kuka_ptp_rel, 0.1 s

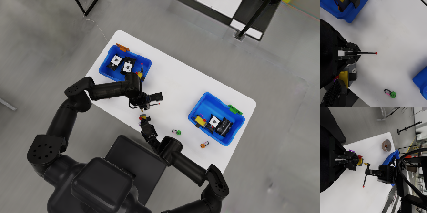R joints 121 -135 -80 -124 -68 24 -28, 312 61 92, 36 62 -70, 87 -50 -1, 0. L joints -59 29 -66 -87 89 84 30, 417 98 55, 9 -10 -99, -74 -68 1, 13. Camera 292 -82 1152, 15 9 -98, 52 -85 0

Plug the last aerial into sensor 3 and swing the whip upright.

L: PTP_REL {A1 0.33, A2 -0.21, A3 0.05, A4 0.12, A5 0.59, A6 -0.16, A7 0.82}
L: GRIP(0.0)
